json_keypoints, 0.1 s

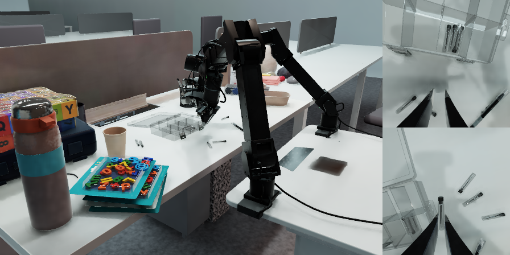R 462 -84 71, 24 -2 -97, -31 -95 -6, 8. L 349 35 59, 25 -9 -96, 15 -98 13, 17. Camera -282 964 465, 56 -75 -36, -80 -60 0
{"right": {"points": [433.5, -82.0, 187.0, 466.6, -70.7, 71.4, 457.8, -97.5, 69.7]}, "left": {"points": [318.9, 45.6, 174.2, 351.8, 17.0, 60.9, 346.4, 53.0, 56.2]}}

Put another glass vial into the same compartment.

{"right": {"points": [429.4, -64.5, 189.1, 459.7, -51.7, 73.2, 453.7, -71.9, 71.3]}, "left": {"points": [303.2, 46.6, 175.8, 340.7, 19.4, 63.2, 329.4, 59.2, 57.6]}}
